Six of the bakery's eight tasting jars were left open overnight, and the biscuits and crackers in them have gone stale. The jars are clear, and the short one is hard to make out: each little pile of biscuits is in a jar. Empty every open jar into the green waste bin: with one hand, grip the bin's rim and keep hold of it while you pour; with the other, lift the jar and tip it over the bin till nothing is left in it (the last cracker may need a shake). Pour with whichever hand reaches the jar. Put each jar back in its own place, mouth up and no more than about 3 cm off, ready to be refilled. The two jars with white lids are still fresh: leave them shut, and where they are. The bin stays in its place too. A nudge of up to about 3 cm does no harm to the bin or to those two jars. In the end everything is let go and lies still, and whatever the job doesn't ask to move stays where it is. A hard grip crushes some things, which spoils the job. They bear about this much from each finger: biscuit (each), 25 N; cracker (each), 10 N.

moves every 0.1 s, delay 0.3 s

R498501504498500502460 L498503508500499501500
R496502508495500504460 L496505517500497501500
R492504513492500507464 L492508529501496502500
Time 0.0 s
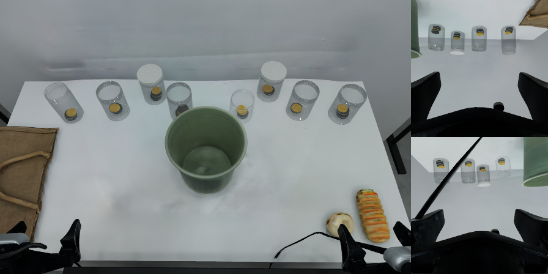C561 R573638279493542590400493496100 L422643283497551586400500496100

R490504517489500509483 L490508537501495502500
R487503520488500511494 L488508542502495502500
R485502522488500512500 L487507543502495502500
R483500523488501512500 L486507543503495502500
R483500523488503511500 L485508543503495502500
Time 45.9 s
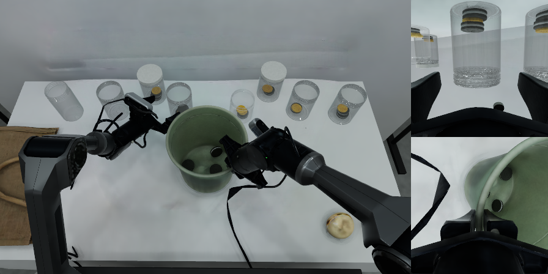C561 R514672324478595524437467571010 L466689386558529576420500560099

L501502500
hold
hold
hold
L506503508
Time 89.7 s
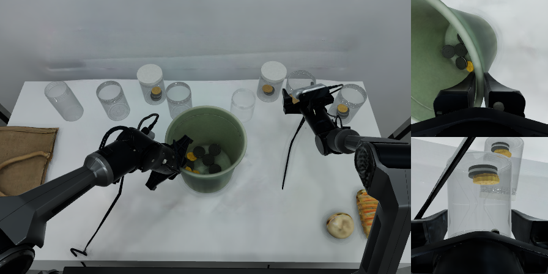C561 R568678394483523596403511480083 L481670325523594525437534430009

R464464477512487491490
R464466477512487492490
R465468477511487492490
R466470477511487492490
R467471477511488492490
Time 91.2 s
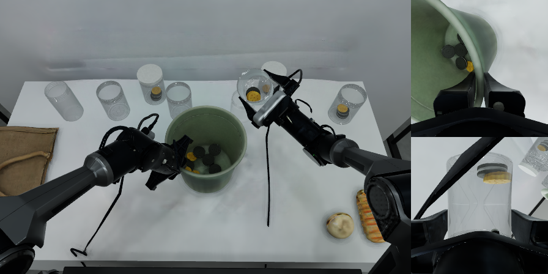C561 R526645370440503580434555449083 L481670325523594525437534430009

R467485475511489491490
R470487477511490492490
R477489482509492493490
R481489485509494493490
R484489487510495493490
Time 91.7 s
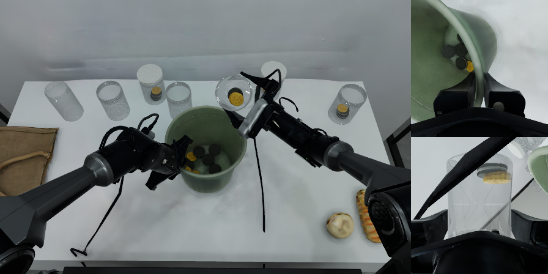C561 R512639361428501570449567447083 L481670325523594525437534430009

R486489489511496494490
R488490491510496495490
R491491493508497496490
R492490494509497495490
R492490494512497494490
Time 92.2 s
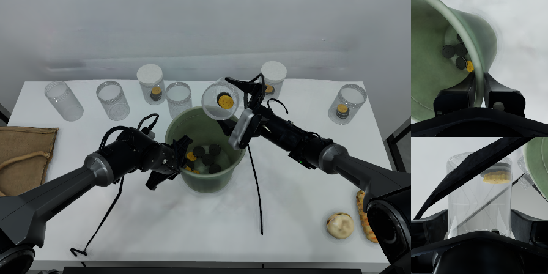C561 R505637355423501564460577450083 L481670325523594525437534430009

R492490493514497492490
R493491494512498493490
R494491495515498492490
R495492496518499490490
R497492497527500483490
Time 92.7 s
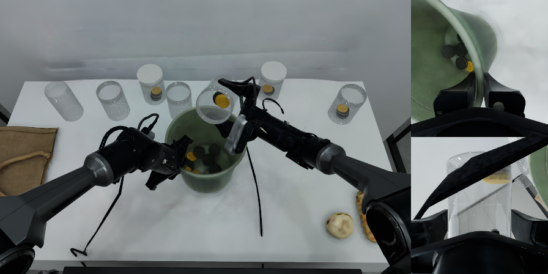C561 R502636353420501561469585458083 L481670325523594525437534430009

R498492498535500477490
R499492499546501470490
R499493499553501464490
R499493499558502461490
R499493499560502460490
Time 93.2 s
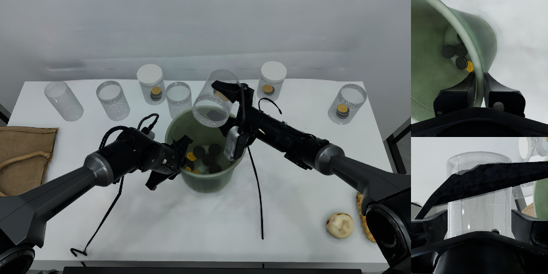C561 R501636352419501559491599486083 L481670325523594525437534430009

R499493499557501463490
R500493499552501466490
R500493500534501478490
R500493500519500489490
R500493499508500497490
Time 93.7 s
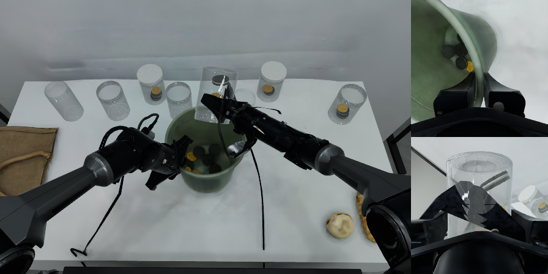C561 R500636352419501558541572556083 L481670325523594525437534430009

R500493499504500500490
R500493499
R500493499
R500493499
R500495500
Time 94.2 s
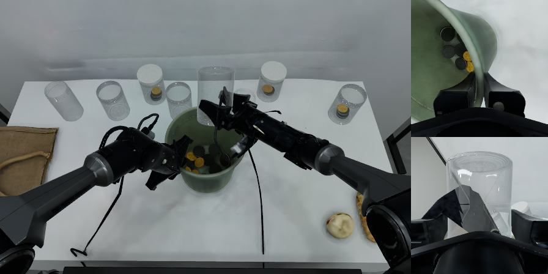C561 R500636352419501558550552569083 L481670325523594525437534430009

R500496500
R500498500
hold
hold
hold
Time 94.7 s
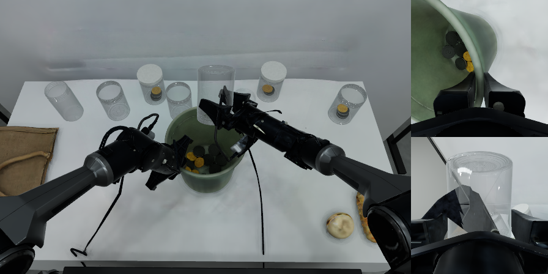C561 R500635352418500558550552570083 L481670325523594525437534430009

hold
R500500500484500510490
R500500500469499521490
R500500500453498532490
R500501501445498537490
R500502500441498540490
R500503500440498541490
R502504502451499533490
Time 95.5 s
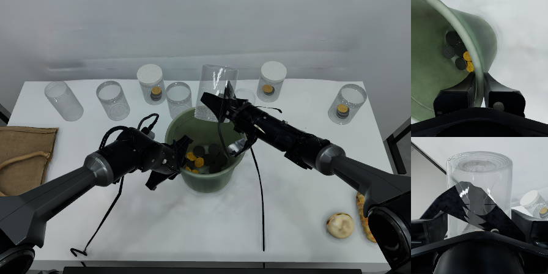C561 R500634352419499558534581549083 L481670325523594525437534430009

R505505503463500525490
R511507507473502518490
R516509510476504516490
R526513516478507515490
R532518520478509515490
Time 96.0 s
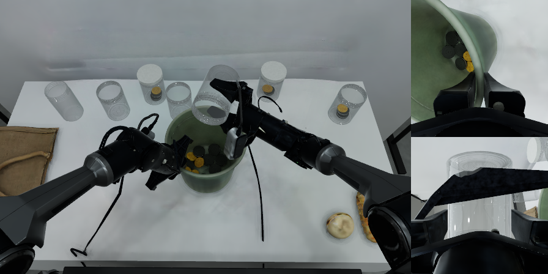C561 R500633352419498559489599487083 L481670325523594525437534430009

R537522523480510514490
R538525524481510513490
R538527523483511512490
R537527523483511512490
R536528523484511512490
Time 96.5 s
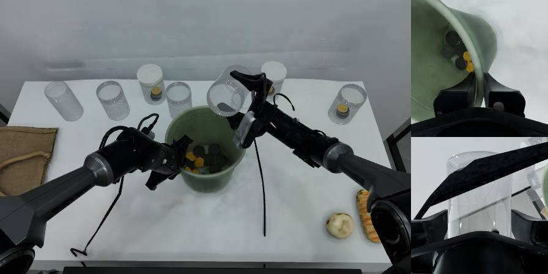C561 R511635359427497568466588467083 L481670325523594525437534430009

R536529523484511512490
R536530522485511512490
R536530522486512512490
R535530522486512513490
R535530522487512513490
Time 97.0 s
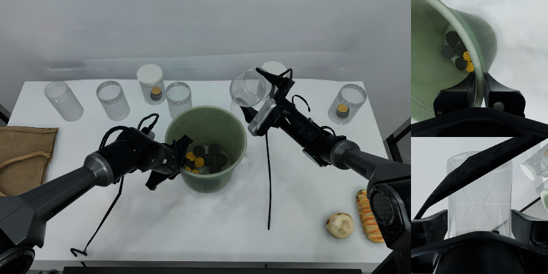C561 R525642368438499579447574459083 L481670325523594525437534430009

R535530522487511513490
R535529523488511512490
R534528523489512512490
R534529522489512512490
R534531522488512512490
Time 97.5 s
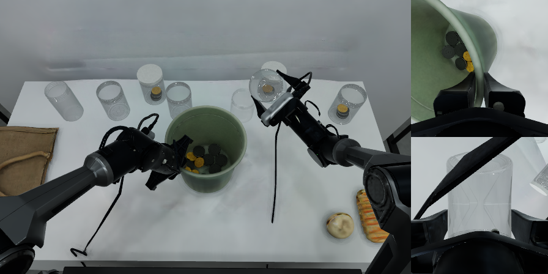C561 R539652377452504588429557459083 L481670325523594525437534430009

R534532522488512512490
R534534521488512511490
R534535520488512511490
R534535520487512511490
R534536520487512511490
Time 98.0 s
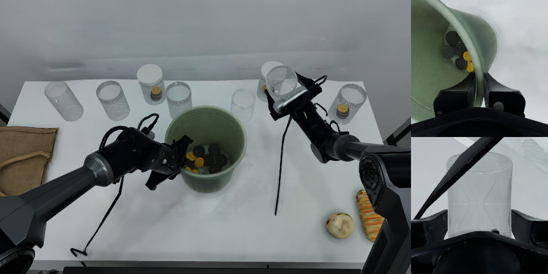C561 R551661385465507594415540465083 L481670325523594525437534430009

R533536519487512512490
R533537519488512512490
R532538518488511512490
R532539517488511511490
R530540515488510511490
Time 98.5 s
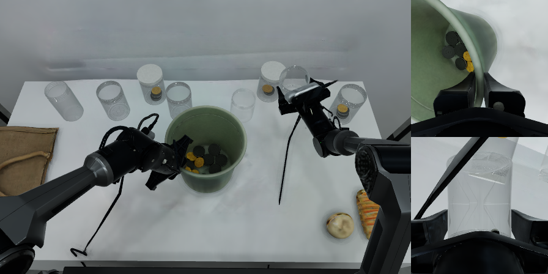C561 R564672393479516597406523476083 L481670325523594525437534430009

R526539512489509509490
R520533507491507507490
R515530504493505505490
R511528503495504504490
R510526502496503503490
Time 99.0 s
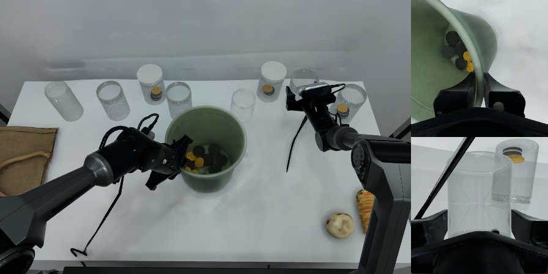C561 R575684400490525596401507488083 L481670325523594525437534430009

R509524501496503503490
R507518500496502502490
R506515500497502502490
R505515499
R505517499
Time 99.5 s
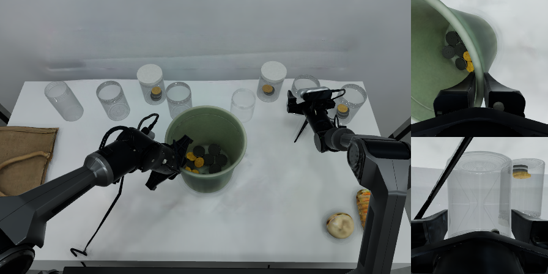C561 R578692401493529595400502492083 L481670325523594525437534430009

R505518498
R505516499
R504512499
R504508499
R503506499
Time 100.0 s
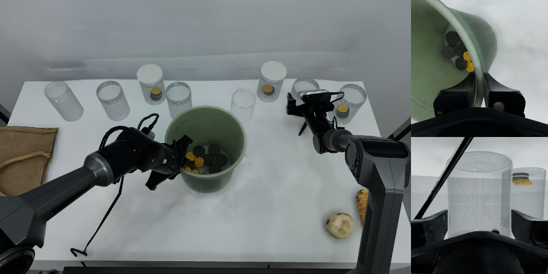C561 R578696401494531595400501493083 L481670325523594525437534430009

R503505499
R503505499
R503506498
R503505499
R502504499
R501502499
hold
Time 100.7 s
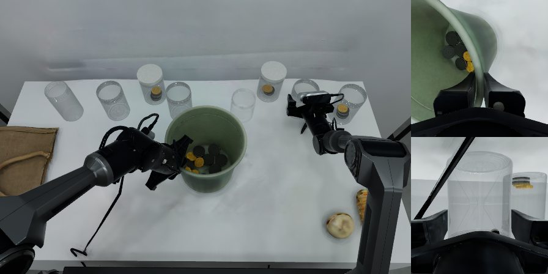C561 R579698401494531595400500493083 L481670325523594525437534430009

hold
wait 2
R499501500499500500518
R499501500500500500518
R499501500500500500515
hold
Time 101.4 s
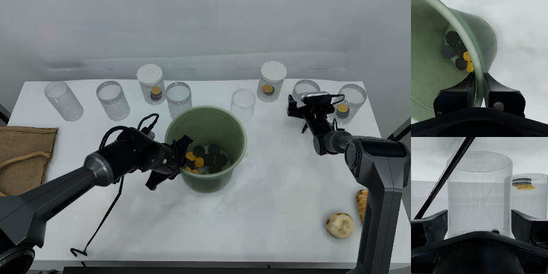C561 R580698401494531595400500494083 L481670325523594525437534430009

hold
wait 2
R500498492
R501495485
R502491474
R504485468
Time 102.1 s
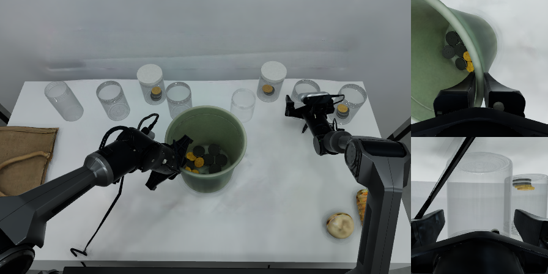C561 R579698401494531595400500494099 L481670325523594525437534430009

R508481465500501499500
R511481464
R518483466501504499500
R523485468501505499500
R531488474501507499500
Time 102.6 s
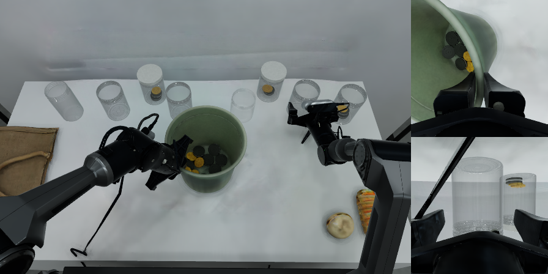C561 R580695390494532595400499494099 L481670325523594525437534430009

R536489479501508499500
R540490484501509499500
R541491486500509499500
R542492489500509499500
R540494491500508499500
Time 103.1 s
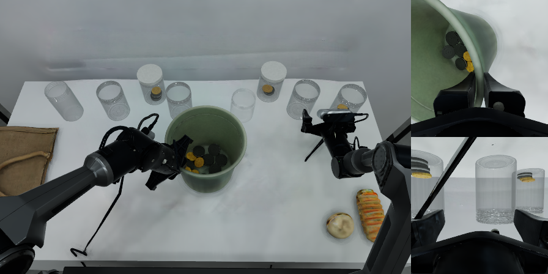C561 R590690379501531595400499502099 L481670325523594525437534430009

R528497493499506499500
R524500496499505500500
R520501499499504500500
R521501500499504500500
R519502501499503499500
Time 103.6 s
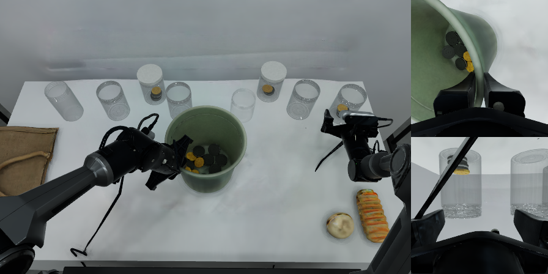C561 R604688376512530594401499513099 L481670325523594525437534430009

R512504500
R507507502
R505508504
R505508505
R505508505498501500500
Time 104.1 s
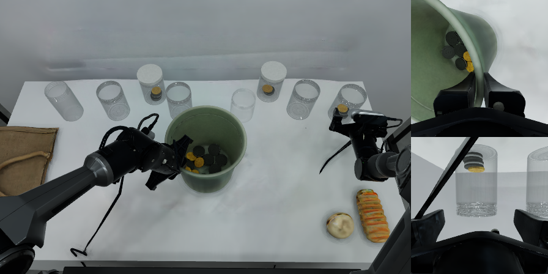C561 R612687376517530594402500518099 L481670325523594525437534430009

R506508505
R505508504
R503506502
R503505500
R502504499
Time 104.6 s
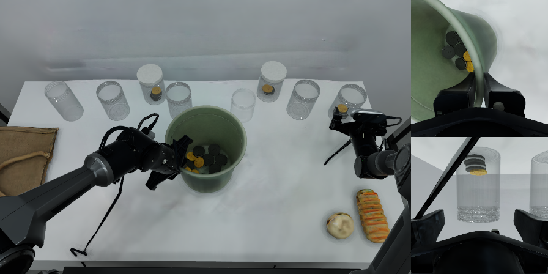C561 R613689379517530594402500517099 L481670325523594525437534430009

R502503499
R502503499
R502503499
R502503499
R502502500
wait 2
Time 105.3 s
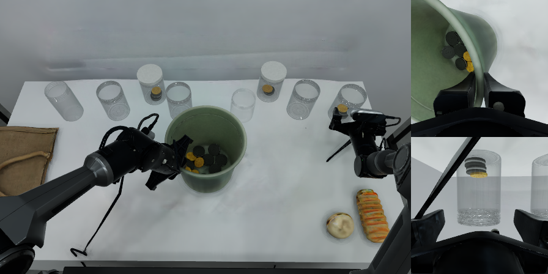C561 R613691379517531594402501517099 L481670325523594525437534430009

hold
hold
R502503510
R504506520
R506509527
R504510528
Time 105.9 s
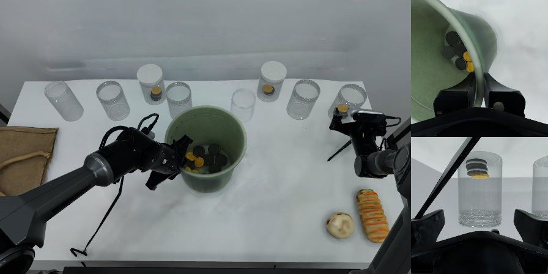C561 R614691379517531593402501518099 L481670325523594525437534430009

R501508520
R499507517
R497506516
R497506516
R497505514
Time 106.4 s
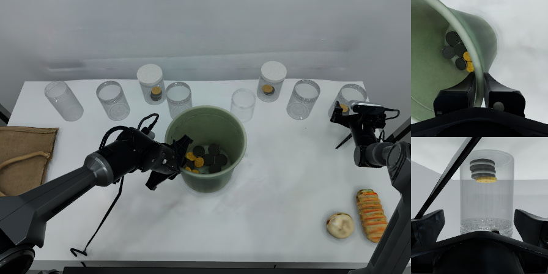C561 R618694388518531593402501519099 L481670325523594525437534430009

R497504512
R496503510
R495502510
R495503510
R495502509
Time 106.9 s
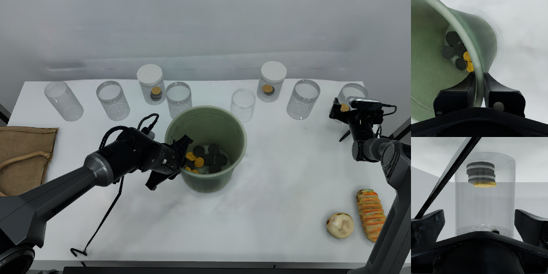C561 R619697393519531593402501519099 L481670325523594525437534430009

R495501507
R495500504
R494499503
R494499502
R494499502
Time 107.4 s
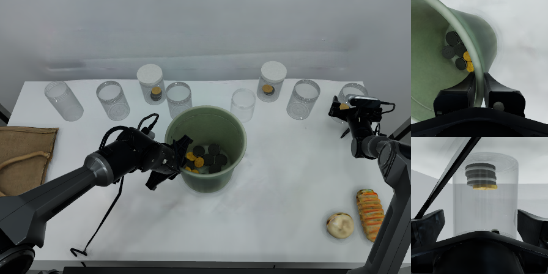C561 R620698396519532593402501519099 L481670325523594525437534430009

R494499502
R495499502
R497499501
hold
hold
hold
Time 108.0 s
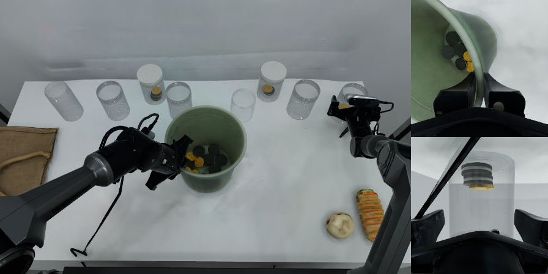C561 R618698397518532593402501519099 L481670325523594525437534430009

R500500500501500500460
R500500500501500500460
R500500500500500500460
R500500500500500500460
R500500500500500500460
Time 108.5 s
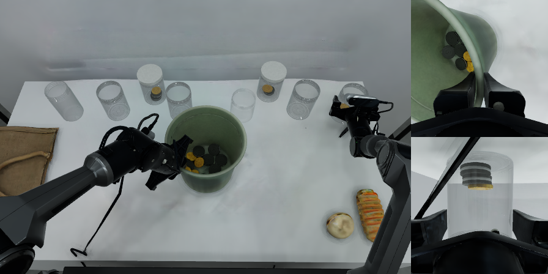C561 R618698397518532593402500519085 L481670325523594525437534430009

R500500500500500500460
R499489499
R498478498501499499490
R492461492502497496490
R487445488504494493490
R478438481506490489490
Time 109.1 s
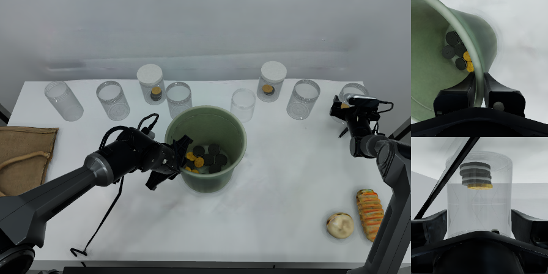C561 R618698397518532593402500519083 L481670325523594525437534430009

R471436476507488486490
R464443473508486485490
R460448473509485485490
R459457476509486487490
R461463479508486489490
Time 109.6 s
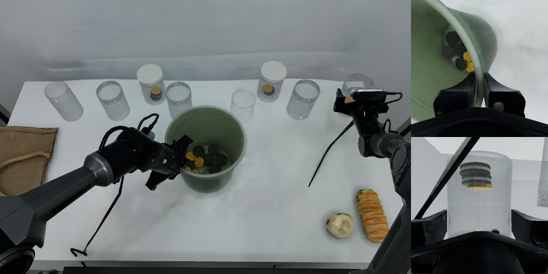C561 R611678391511526596401509509083 L481670325523594525437534430009

R462468481507487491490
R463470482507488492490
R462473483507488492490
R461474483507488492490
R461476483507487493490
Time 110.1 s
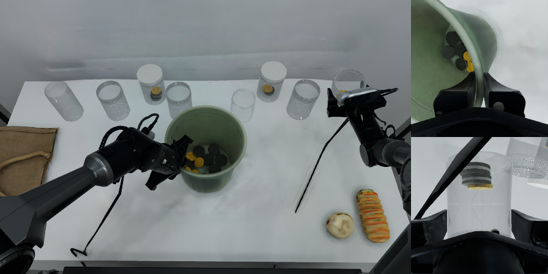C561 R596664382496517598403523492083 L481670325523594525437534430009

R460477483507487493490
R460478483507487493490
R459479483507487493490
R459480483507488493490
R458481483507488494490
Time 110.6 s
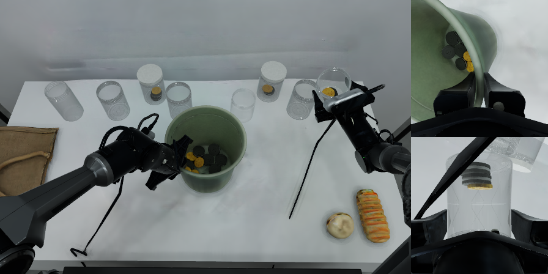C561 R581656377480511597408533478083 L481670325523594525437534430009

R458483483507488494490
R459483483507488494490
R459484483507488493490
R458484483507488493490
R458484484507488493490
